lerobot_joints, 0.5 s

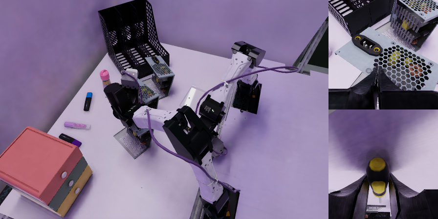R joints 72 117 81 -55 8 -78, 163 20 12, 12 -7 -99, 50 87 0, 26. L joints -21 116 82 13 57 19, 441 -8 168, 18 -96 -20, -98 -18 -2, 0. Camera 84 595 942, 21 -57 -80, -94 -35 0
{"right_j1.pos": 72.3, "right_j2.pos": 117.0, "right_j3.pos": 80.6, "right_j4.pos": -55.0, "right_j5.pos": 7.7, "right_j6.pos": -77.7, "right_grip.pos": 31, "left_j1.pos": -21.1, "left_j2.pos": 115.7, "left_j3.pos": 81.7, "left_j4.pos": 12.8, "left_j5.pos": 57.0, "left_j6.pos": 19.0, "left_grip.pos": 0}

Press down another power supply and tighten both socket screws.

{"right_j1.pos": 62.5, "right_j2.pos": 102.3, "right_j3.pos": 83.4, "right_j4.pos": -59.6, "right_j5.pos": -4.7, "right_j6.pos": -68.0, "right_grip.pos": 0, "left_j1.pos": -21.1, "left_j2.pos": 115.6, "left_j3.pos": 81.8, "left_j4.pos": 11.6, "left_j5.pos": 56.6, "left_j6.pos": 18.3, "left_grip.pos": 0}
